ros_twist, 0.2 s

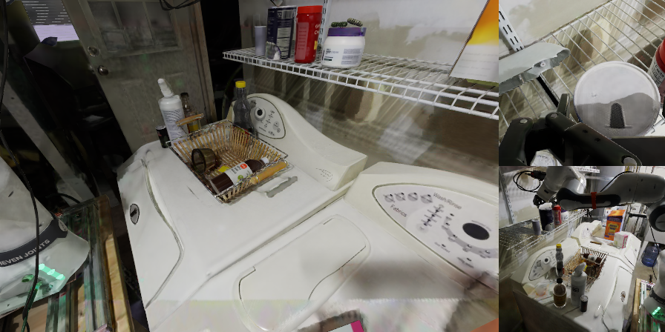R 795 34 451, 61 -38 -70, -58 -81 -6, 88. Camera 274 -544 437, 44 66 -60, 81 -58 -4

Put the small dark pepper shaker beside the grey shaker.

twist: {linear: {x: -0.002, y: -0.001, z: -0.001}, angular: {x: -0.01, y: 0.01, z: -0.02}}
gripper: {position: 0.088}
